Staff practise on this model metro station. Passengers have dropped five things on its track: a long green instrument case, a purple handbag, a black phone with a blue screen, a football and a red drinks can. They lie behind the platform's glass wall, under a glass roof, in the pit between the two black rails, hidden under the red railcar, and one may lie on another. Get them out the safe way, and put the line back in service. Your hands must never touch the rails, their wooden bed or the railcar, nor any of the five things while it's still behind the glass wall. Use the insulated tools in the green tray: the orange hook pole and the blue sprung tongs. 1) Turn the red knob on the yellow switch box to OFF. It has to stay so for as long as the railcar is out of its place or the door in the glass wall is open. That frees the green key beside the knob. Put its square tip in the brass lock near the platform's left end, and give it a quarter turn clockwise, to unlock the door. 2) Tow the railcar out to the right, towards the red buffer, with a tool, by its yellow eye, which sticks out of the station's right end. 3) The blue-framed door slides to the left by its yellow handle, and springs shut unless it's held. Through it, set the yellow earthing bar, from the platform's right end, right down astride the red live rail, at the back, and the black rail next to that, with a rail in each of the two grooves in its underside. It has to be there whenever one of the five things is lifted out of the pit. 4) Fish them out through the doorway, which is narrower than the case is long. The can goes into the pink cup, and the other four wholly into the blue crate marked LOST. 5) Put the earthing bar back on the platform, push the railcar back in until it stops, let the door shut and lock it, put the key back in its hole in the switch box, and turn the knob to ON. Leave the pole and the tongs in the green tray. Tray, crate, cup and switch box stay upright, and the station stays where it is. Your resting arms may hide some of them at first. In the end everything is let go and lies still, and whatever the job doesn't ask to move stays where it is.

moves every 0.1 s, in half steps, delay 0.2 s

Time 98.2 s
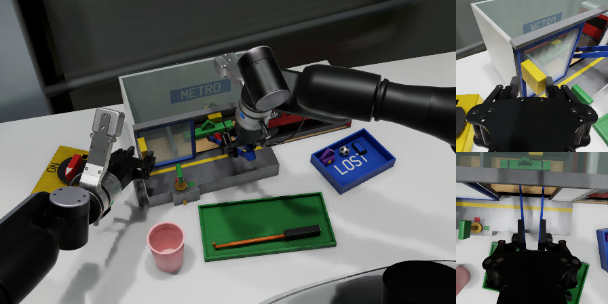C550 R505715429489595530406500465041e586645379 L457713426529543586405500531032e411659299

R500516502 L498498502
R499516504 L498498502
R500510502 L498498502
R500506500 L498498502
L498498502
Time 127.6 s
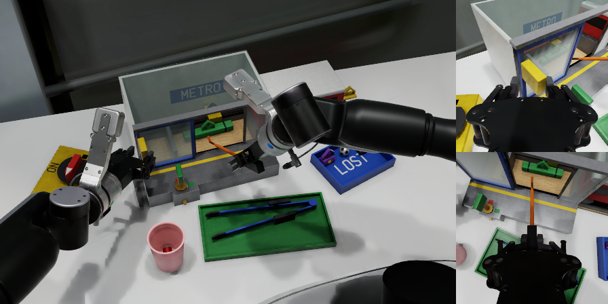C550 R507711420475587542415500448015e602656376 L457713426529543586405500531032e411659299

R483500529497516497490 L498498502
R485502521497514497490 L498498502
R488504516496510499490 L498498502
R489500514496508499490 L498498502
R491500512496508499490e479482503 L498498502
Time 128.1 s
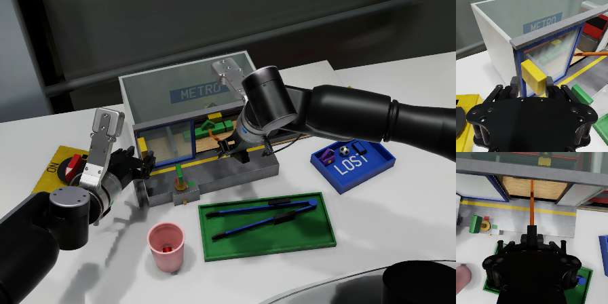C550 R502712426483590540408500460015e590652378 L457713426529543586405500531032e411659299

R489500512498506500490e479482503 L498498502
R493502515498506498490 L498498502
R492502510498506500490 L498498502
R497500505 L498498502
L498498502
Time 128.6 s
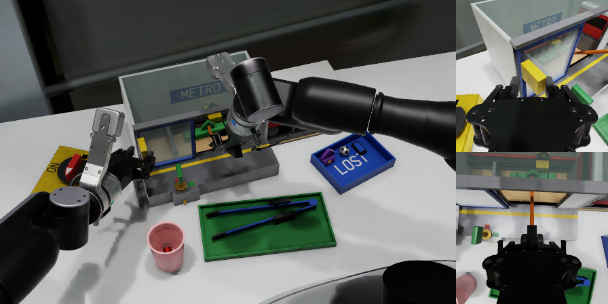C550 R500712429486591538406500466015e585650378 L457713426529543586405500531032e411659299

L498498502
L498498502
L498498502
L498498502
L498498502
L498498502
L498498502
L498498502
L498498502
L498498502
L498498502
R496500509 L498498502
R494502517 L498498502
R491500521 L498498502
R493500523 L498498502
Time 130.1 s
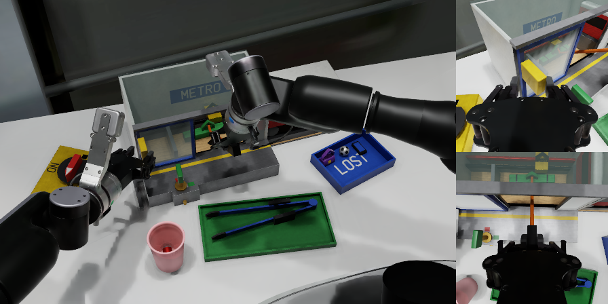C550 R499713431487591538406500467015e583650378 L457713426529543586405500531032e411659299

R495500515 L498498502
R499494504502500500490 L498498502
R501486496506500501490 L498498502
R501478494508500502490 L498498502
R502476492508498502490 L498498502
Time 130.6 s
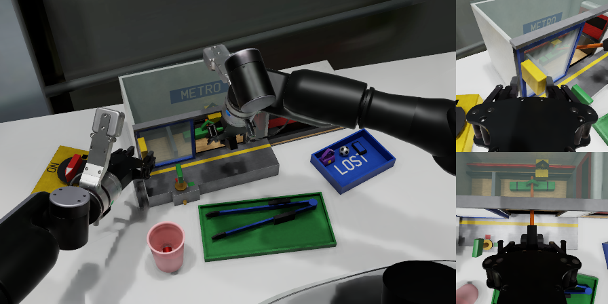C550 R498712434486591539405500468015e581649378 L457713426529543586405500531032e411659299

R501484494 L498498502
R500494498 L498498502
L498498502
L498498502
L498498502
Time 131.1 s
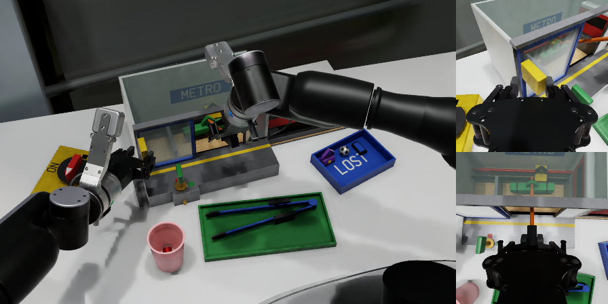C550 R498708433485589543406500467015e586648379 L457713426529543586405500531032e411659299

L498498502
L498498502
L498498502
L498498502
L498498502
L498498502
L498498502
L498498502
R524490493500488500490 L498498502
R548480488500474500490 L498498502
R564472490500468500490 L498498502
R564470490500466502490 L498498502
R542480495500480502490 L498498502
R540486495500478500490 L498498502
R548484488500466500490 L498498502
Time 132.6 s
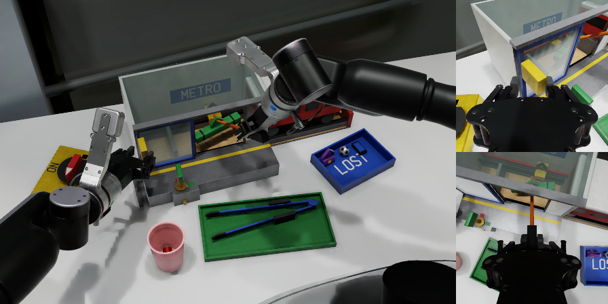C550 R511703431475589538416500446015e602646378 L457713426529543586405500531033e411659299

R552484489500466500490 L498498502
R537488482500466500490 L498498502
R507494467498474500490e528470494 L498498502
R485498458498482500490e510460500 L498498502
R491496447500492498490 L498498502
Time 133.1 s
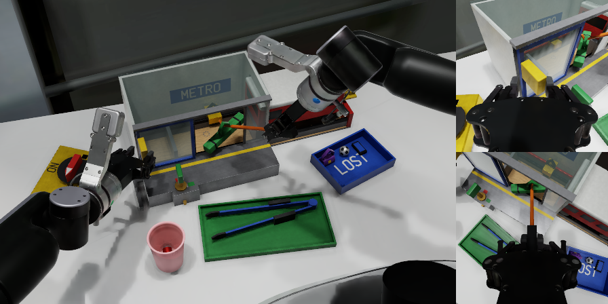C550 R520699427466589530435500424015e615643374 L457713426529543586405500531033e411659299

R508496438 L498498502
R533498444500506500490 L498498502
R553498456500510500490e555476473 L498498502
R543500475500508498490e539474480 L498498502
R548498488500506498490 L498498502
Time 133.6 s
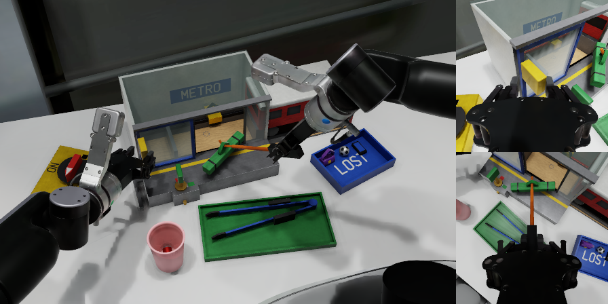C550 R523698414465589529436500423015e622638372 L457713426529543586405500531033e411659299

R563498494498508500490 L498498502
R575498496498510500490 L498498502
R544500495498506500490 L498498502
R543500499498506500490 L498498502
R559498501498508500490 L498498502
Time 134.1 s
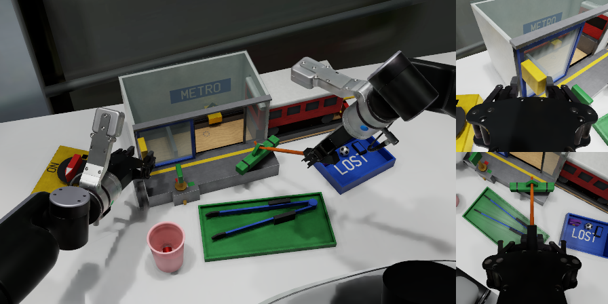C550 R538698412468589531430500428015e634635364 L457713426529543586405500531033e411659299

R572496506500510500490 L498498502
R543498501500506500490 L498498502
R545500502498506500490e525486473 L498498502
R561500501498508500490e531486462 L498498502
R576498509500512498490 L498498502
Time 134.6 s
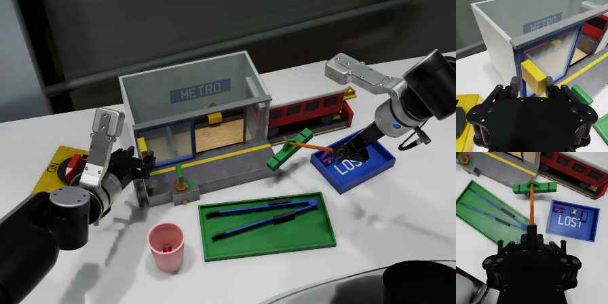C550 R551697412470590532426500433015e642634356 L457713426529543586405500531033e411659299

R545500502498506500490 L498498502
R545502502498506500490 L498498502
R560502505498510500490 L498498502
R574502508498512498490 L498498502
R544502504498506500490 L498498502
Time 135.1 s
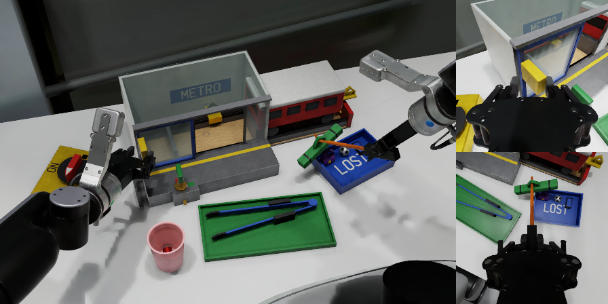C550 R566697413473590534421500438015e649632347 L457713426529543586405500531033e411659299

R543516501498508500490 L498498502
R556528498498510500490 L498498502
R552530495498510500490 L498498502
R529536490496508499490 L498498502
R511542486496506499490 L498498502
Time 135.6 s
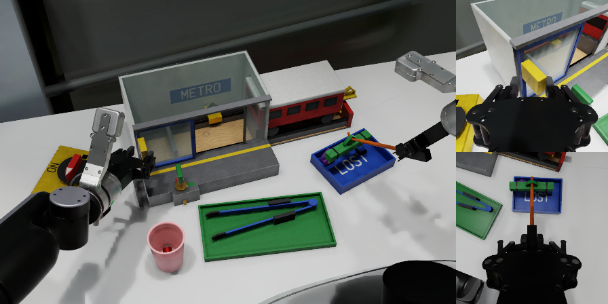C550 R580699415477590536417500445015e654633339 L457713426529543586405500531033e411659299

R509544486 L498498502
R507528489 L498498502
R504522493 L498498502
R500522498 L498498502
R501520496 L498498502
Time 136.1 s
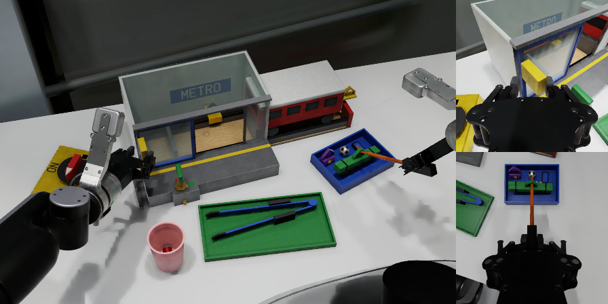C550 R583707413478591536415500448015e655633336 L457713426529543586405500531033e411659299

R500518498 L498498502
R500518498 L498498502
R501516496 L498498502
R501516496 L498498502
R500518498 L498498502
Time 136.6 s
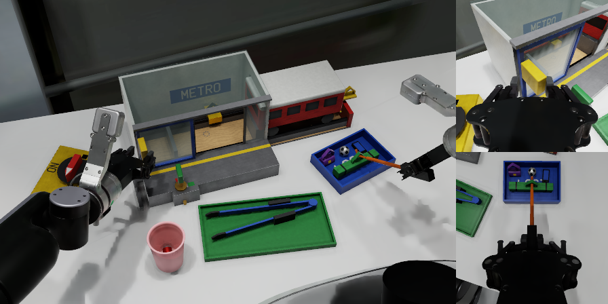C550 R584710413478591535415500448015e655634337 L457713426529543586405500531033e411659299

R501518496 L498498502
R501514496 L498498502
R501508496 L498498502
R500504498 L498498502
R500504498 L498498502
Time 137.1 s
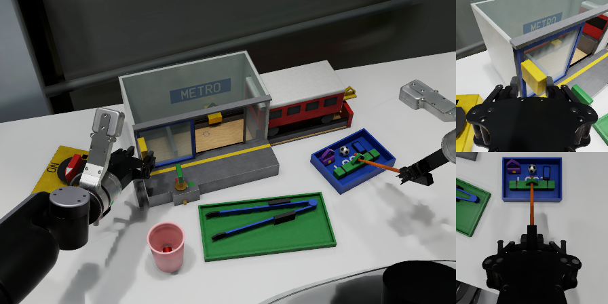C550 R584713412478591535415500448015e655634337 L457713426529543586405500531033e411659299

R500504498 L498498502
R500504498 L498498502
R500504498 L498498502
L498498502
L498498502
L498498502
L498498502
L498498502
L498498502
R504500493 L498498502
R507500485 L498498502
R511500480 L498498502
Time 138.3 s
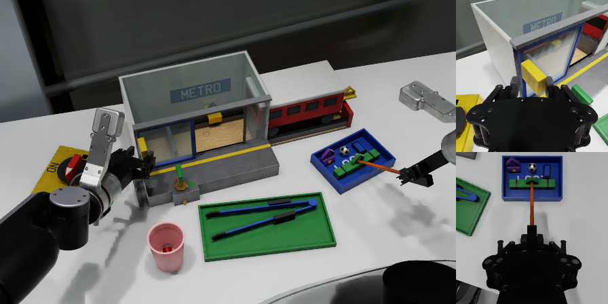C550 R584714412478591535415500448015e655634337 L457713426529543586405500531033e411659299

R513500478 L498498502
R513490476 L498498502
R514480474 L498498502
R478478487502502500490 L498498502
R441480499 L498498502
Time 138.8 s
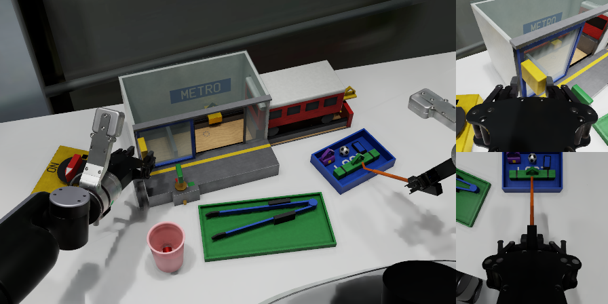C550 R587713407479591534415500448015e657634332 L457713426529543586405500531033e411659299

R434484502504500501490 L498498502
R437488506 L498498502
R433492508502502500490 L498498502
R426490510 L498498502
R451492510 L498498502
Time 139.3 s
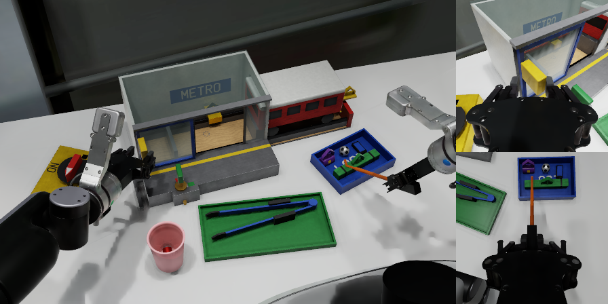C550 R574710406479591536413499450015e654634340 L457713426529543586405500531033e411659299

R453494510504502501490 L498498502
R440494511 L498498502
R426496508502502500490 L498498502
R451494508e467516538 L498498502
R453494508e466518533 L498498502
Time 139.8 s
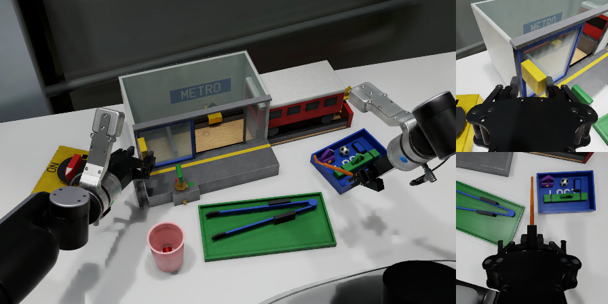C550 R558709407479591537412499452015e645636353 L457713426529543586405500531033e411659299

R439498509502502500490 L498498502
R426496510502504500490 L498498502
R452498506 L498498502
R453496510 L498498502
R440496513502502500490 L498498502
